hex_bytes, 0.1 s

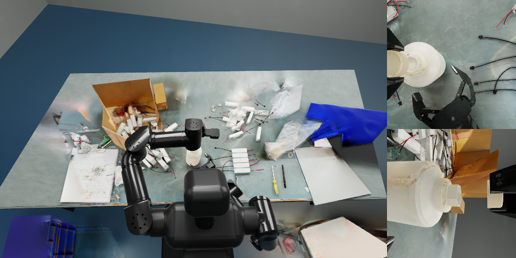R 31 1269 509, -56 17 81, 83 1 56, 104. L 14 1135 536, 0 100 1, -3 1 -100, 34. Camera 1373, 1 87 49, 100 -1 0

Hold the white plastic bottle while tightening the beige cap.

7F87FF85A800800800090803807833800800800FFF
